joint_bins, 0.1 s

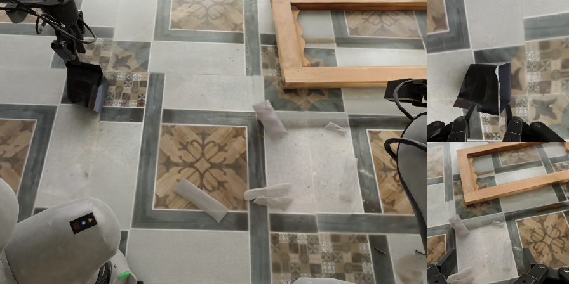R joints -2 -64 -8 -163 -5 128 -6, 351 -295 403, 50 -1 -87, -2 -100 0, 88. L joints 39 16 -20 -121 8 128 -80, 505 425 147, -13 -2 -99, 99 5 -13, 41. Camera 3 -2 862, 41 5 -91, 18 -98 3

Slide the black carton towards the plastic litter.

128 128 128 128 128 128 128 255 128 129 128 128 128 128 129 115
